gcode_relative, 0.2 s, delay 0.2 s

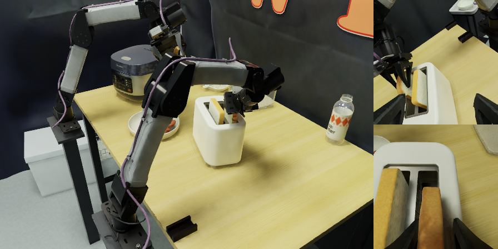R 457 -185 189, 23 73 -64, 95 -31 -1, 30. L 336 -6 324, -18 -89 -41, -83 37 -42, 65. Camera -150 -873 697, 44 72 -54, 85 -53 0

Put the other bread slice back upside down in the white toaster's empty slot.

T1 G91 G1 X-1.8 Y0.3 Z2.7 A0.2 B0.0 C0.0 S13.3
T2 G91 G1 X0.0 Y0.0 Z0.0 A0.0 B0.0 C0.0 S65.7
